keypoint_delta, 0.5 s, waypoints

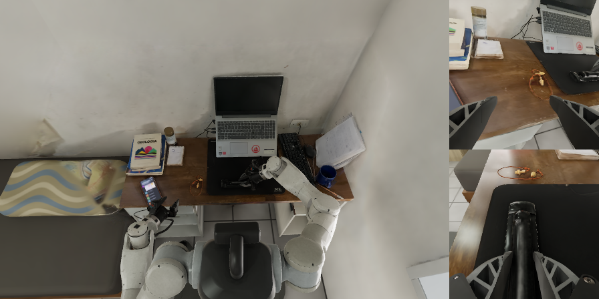R 87 1213 605, -72 69 0, 0 0 100, 28. L -266 1138 471, 35 46 82, 94 -21 -28, 67. Camera 1239, 0 83 56, 100 0 0

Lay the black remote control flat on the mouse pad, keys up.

R505460500466454517475467492 L533506533536440485554498497
